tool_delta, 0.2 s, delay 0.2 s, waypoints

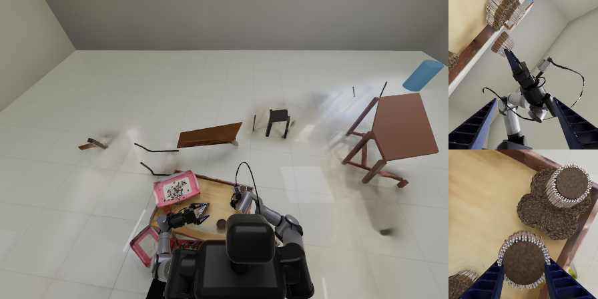R 107 1218 470, -11 91 39, 96 0 26, 50. L -107 1152 396, 93 -3 36, -26 -74 62, 83. Camera 1333, 1 79 62, 100 -1 0

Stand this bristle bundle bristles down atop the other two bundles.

R512513511500500500488 L500492504508501513501
